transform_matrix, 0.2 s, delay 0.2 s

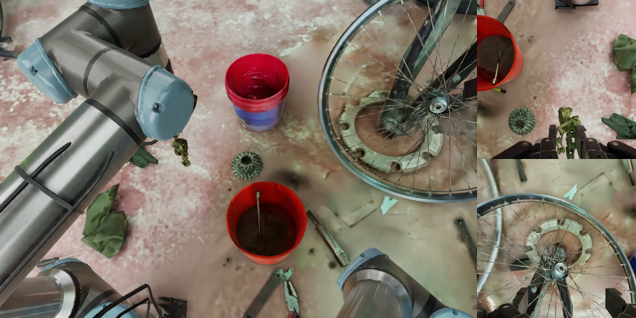R 373 -377 432, 48 -2 -88, 3 100 -1, 88. L 400 208 339, -1 1 -100, 8 100 0, 25. Camera 5 15 882, 49 8 -87, 2 -100 -8
right matrix: -0.876 0.030 0.481 0.373 0.024 1.000 -0.019 -0.377 -0.482 -0.005 -0.876 0.432; gripper: 0.088
left matrix: -0.997 0.075 -0.008 0.400 0.075 0.997 0.005 0.208 0.009 0.005 -1.000 0.339; gripper: 0.025

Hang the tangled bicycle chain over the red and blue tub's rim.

left matrix: -0.989 -0.145 -0.009 0.437 -0.145 0.989 0.004 0.204 0.009 0.005 -1.000 0.403; gripper: 0.000
